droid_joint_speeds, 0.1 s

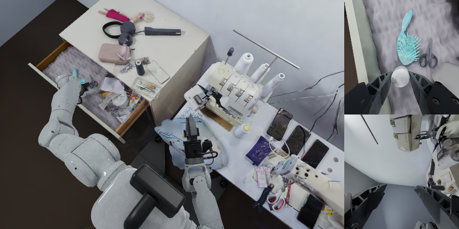R joints -99 -56 43 -125 109 -11 10, 325 84 232, 69 69 21, 9 20 -98, 69. L joints 110 -40 -117 -52 -93 43 33, 153 724 -111, 9 30 -95, 96 -28 1, 34. Camera 94 -16 1044, 24 19 -95, 62 -78 0

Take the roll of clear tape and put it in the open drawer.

[0.00, 0.00, 0.00, 0.00, 0.00, 0.00, 0.00, 0.12, 0.01, 0.13, 0.26, 0.09, -0.15, -0.13, -0.11, 1.00]
